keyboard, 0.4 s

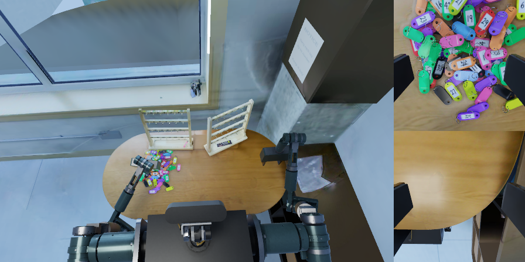R 389 1208 541, 1 100 2, 100 -1 7, 80. L -311 1296 563, 1 96 29, 99 3 -13, 80. Camera 1415, -2 85 53, 100 2 0

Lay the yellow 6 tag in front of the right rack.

R> x1 L> d60 f15 i5 e5 l2
